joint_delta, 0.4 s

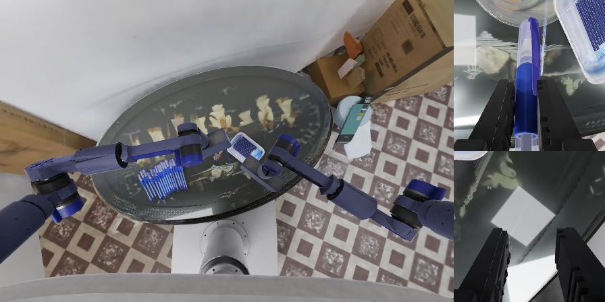R joints -55 80 30 -95 15 92 96, 294 -122 139, 0 0 -100, -59 -81 0, 20. L joints 31 87 -10 -86 -37 78 -99, 381 47 184, 2 -19 -98, 36 -91 18, 9. Base. Head 0 76. Camera 216 0 932, 22 0 -97, 2 -100 0

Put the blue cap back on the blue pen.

R500500500500500500500501 L471527477562439521516491 B500500500 E500500
